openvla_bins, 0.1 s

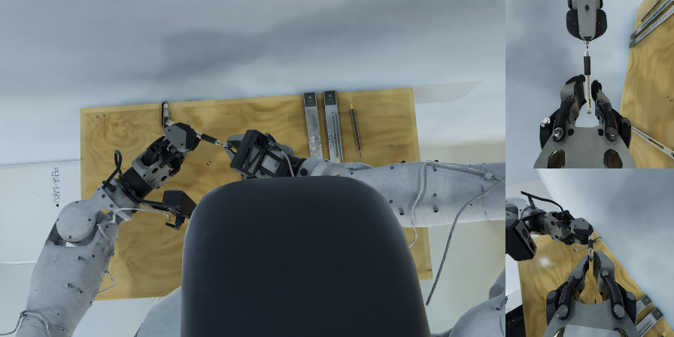R -40 -37 1098, -83 -35 43, 44 -89 14, 7. L -111 -59 1130, 75 -66 5, 28 38 88, 10. Camera 1259, 0 -15 -99

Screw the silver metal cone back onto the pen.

126 127 129 128 128 128 0 128 128 128 128 128 128 0
